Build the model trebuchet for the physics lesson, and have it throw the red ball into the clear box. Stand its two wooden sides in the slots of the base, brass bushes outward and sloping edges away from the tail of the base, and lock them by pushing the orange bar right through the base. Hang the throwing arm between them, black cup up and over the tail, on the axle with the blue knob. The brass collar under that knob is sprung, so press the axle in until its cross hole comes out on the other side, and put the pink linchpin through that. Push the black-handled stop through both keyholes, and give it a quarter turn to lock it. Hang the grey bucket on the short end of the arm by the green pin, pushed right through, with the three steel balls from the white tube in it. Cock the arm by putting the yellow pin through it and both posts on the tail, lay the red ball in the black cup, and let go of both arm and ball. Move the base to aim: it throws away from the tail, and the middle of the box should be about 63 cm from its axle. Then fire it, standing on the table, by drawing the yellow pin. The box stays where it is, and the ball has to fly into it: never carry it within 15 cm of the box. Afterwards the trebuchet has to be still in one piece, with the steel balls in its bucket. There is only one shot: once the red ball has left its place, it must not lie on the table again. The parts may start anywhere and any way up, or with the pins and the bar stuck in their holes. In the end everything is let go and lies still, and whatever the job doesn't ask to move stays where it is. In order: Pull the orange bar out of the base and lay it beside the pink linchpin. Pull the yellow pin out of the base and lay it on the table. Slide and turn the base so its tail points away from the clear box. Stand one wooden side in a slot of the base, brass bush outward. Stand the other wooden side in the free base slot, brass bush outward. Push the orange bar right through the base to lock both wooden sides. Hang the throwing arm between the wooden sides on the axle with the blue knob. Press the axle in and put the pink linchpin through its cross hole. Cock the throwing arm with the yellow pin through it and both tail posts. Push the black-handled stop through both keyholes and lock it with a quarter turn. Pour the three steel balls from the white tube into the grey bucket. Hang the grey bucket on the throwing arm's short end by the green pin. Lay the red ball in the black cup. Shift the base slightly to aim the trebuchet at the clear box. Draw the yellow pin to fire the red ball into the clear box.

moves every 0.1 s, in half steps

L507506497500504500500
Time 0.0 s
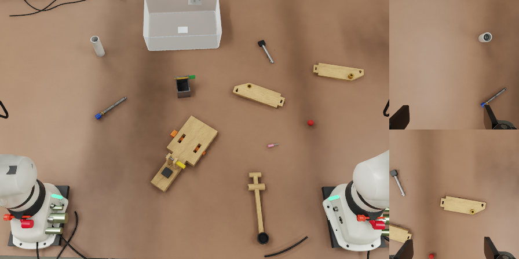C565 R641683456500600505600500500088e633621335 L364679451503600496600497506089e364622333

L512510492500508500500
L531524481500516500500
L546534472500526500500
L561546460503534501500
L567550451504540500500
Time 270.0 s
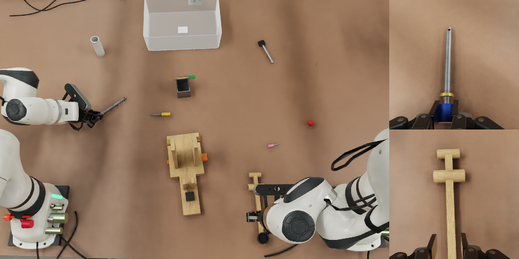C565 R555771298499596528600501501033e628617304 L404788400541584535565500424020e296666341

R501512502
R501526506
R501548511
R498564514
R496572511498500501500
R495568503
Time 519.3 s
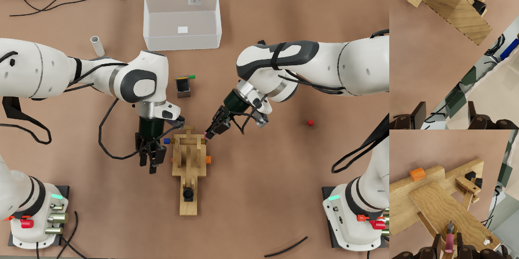C565 R511746359440565454497440420023e609621322 L462743327483570430564454439055e387623325

R532464525499494498500 L461486492529502557500
R532458527498490496500 L461486496533502555500
R524464527499480494500 L463486502537502551500
R513472527502474490500 L465488505539502550500
R497490526504464485500 L469488510543500548500
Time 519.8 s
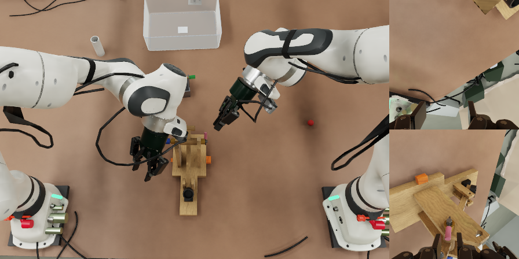C565 R517739363446566447505440420023e612620324 L457743322462574444572487432055e389623323

R483506526507458481500 L471488514545500545500
R475524527509452478500 L475490518548500541500
R472536529510450475500 L479490521550500541500
R469542528512446474500 L483490526553498537500
R467542529513446476500 L487492528554498534500
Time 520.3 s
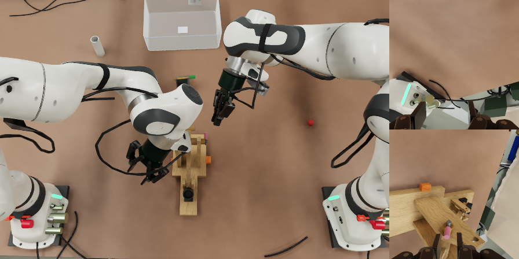C565 R516737365467572439519441421023e601624325 L453743321448577463572517433055e390624320

R465540530515444480500 L492492530557498531500
R465538530516442482500 L496490533557498528500
R467536529515442484500 L501490535559498523500
R467534529515442484500 L505488535560500520500
R467532529516442486500 L510488535560500516500
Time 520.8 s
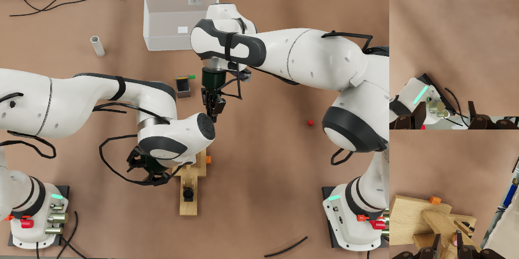C565 R513741369499580440539445426023e584635327 L453743322438578490569548446055e394625317

R466532527516442486500 L514488535563500512500
R464532526516442488500 L519488535563498508500
R463530524517440490500 L523486535563498503500
R462530522515440491500 L528486536564498499500
R464530521516440492500 L532484536563500497500
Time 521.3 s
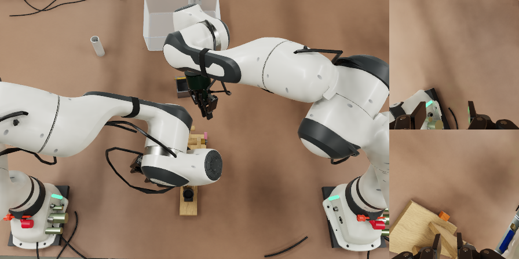C565 R510743374522585453558450436023e575643327 L456743324438576517568564465055e397626314

R463530520516440492500 L537484531563500493500
R462528518517440494500 L542484529564500490500
R463528515517440494500 L546488527562500486500
R461526512516440497500 L549492524560502483500
R459528512517440499500 L554500521559502479500
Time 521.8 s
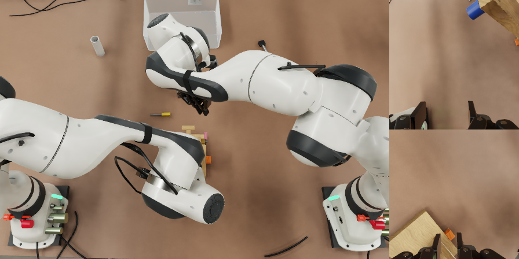C565 R508744379538588473574453452023e570649325 L462744324445572543574565485055e401628310

R458530513518440500500 L557504517559502475500
R456532514519440502500 L561514513557502471500
R456532514520440504500 L566524509555504467500
R455532512519438507500 L571534504552506465500
R459534511517438508500 L575544500548506462500
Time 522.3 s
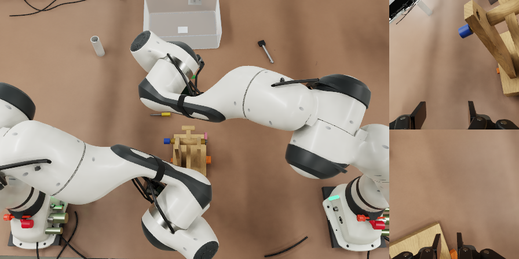C565 R503746383543590499587458473023e568650319 L470749322460564565585553500055e408632306

R463532506517440508500 L579550494547508458500
R469528504515440508500 L581554489543508455500
R471524500514440511500 L583556483540510453500
R473520499512440512500 L584556481539510451500
R474518497510440513500 L585554478536510450500
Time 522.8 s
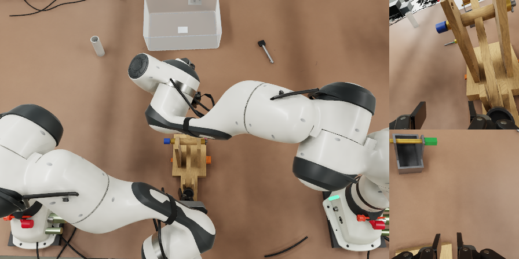C565 R498749388537591521593463496023e569647313 L479760316478557580595532503055e417639300

R475518494509440514500 L583552474533512449500
R476518491509438515500 L577544477529510453500
R478518491509438515500 L572534479524510458500
R479518488508438516500 L562520491520506466500
R478516486505438515500 L555508499516504473500
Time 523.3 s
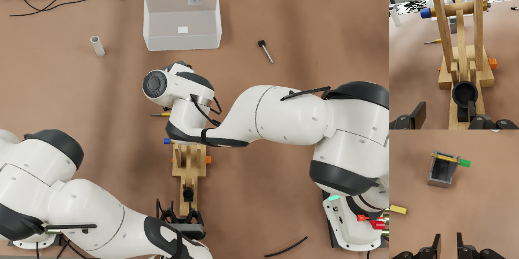C565 R493752393517590540592471527023e574641310 L488770308498548588600508498055e424648292

R478516486506440517500 L544498510513502481500
R477514489506440517500 L538490515510500484500
R476514487504440518500 L532486520509500487500e501508484
R476514487504438518500 L529484519510500489500e499506485
R476514487501440517500 L526486519508500489500
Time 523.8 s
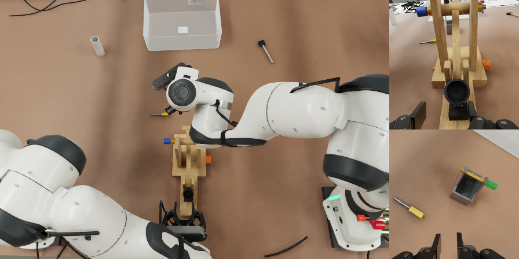C565 R489754395493588547581478554023e579636311 L491771308501546589600504498055e425650290

R479512488501446517500 L524486513507500492500
R481510487500454513500 L521490512506500493500
R478508486500456513500 L516492510505500496500
R475508485500456513500 L508496507
R475510485501456515500
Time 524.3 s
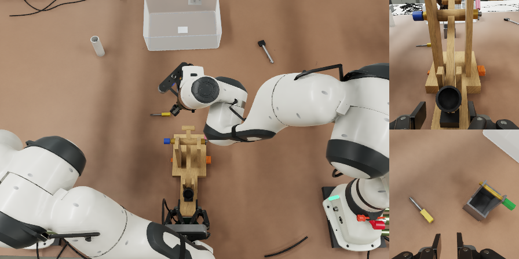C565 R487756397475586543567483572023e582635316 L493769310502544590600500498055e425651289

R482508484499468512500 Le496502486
R487504482499478507500 Le496500486
R488500479500486504500
R484498476499488503500 L496502495
R486500476499488503500 L496502500
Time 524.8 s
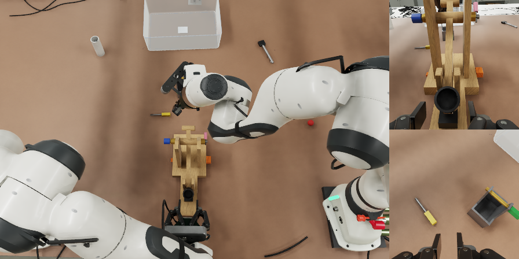C565 R486756398469586541561485578023e583634320 L494769309503543590600500496055e425651287

R487502477499490503500 L495502503
R492502484499492503500 L495502503
R496502491 L496504500
L496502497
hold
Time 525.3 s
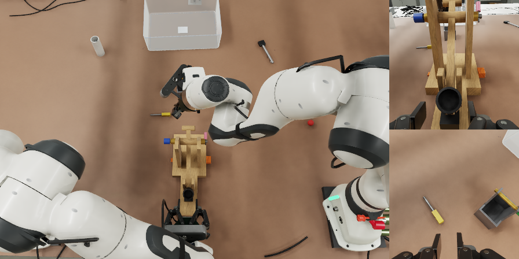C565 R485756395466586539558486580023e583634321 L493769310502543590600500498055e425651287

R494506505501486506500
R487514510499472512500
R485522516499460516500
R487526524497456517500
R486530527495454518500
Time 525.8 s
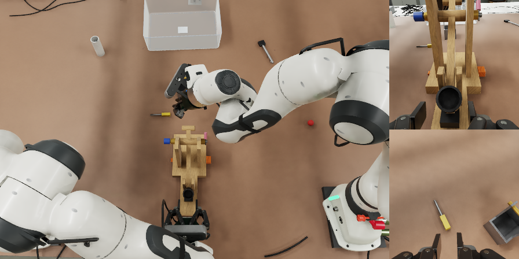C565 R483758396452583530542491591023e587635334 L493770309502543590600500498055e425651287

R483538519496456515500
R478536515496464515500
R473548513494464516500 Le491496486
R468554513493466514500 Le491496485
R466554512493470512500
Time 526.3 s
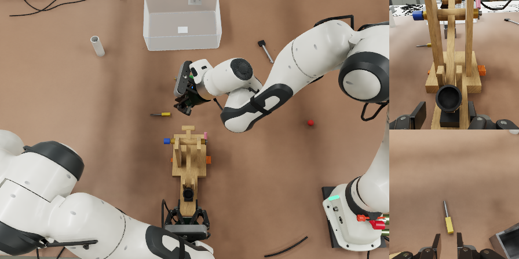C565 R483762398441579515519495598023e598641355 L493770310502544590600501498055e424651286

R465554514493476512500 L500494500
R468552513492480511500 L498496501
R470550507493484508500
R475548507494486505500 L497500504
R480544505494490501500 L497502504
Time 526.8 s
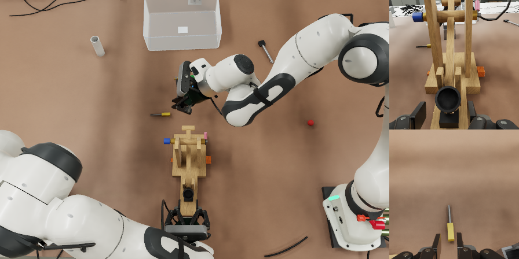C565 R480766400434575507507498600023e604651369 L494769309502544590600500498055e423651285

R485544505494492501500
R486546504493492499500 Le491498486
R490546502495494498500 Le491498485
R493542503494496496500
R495538503496498495500 L497498499
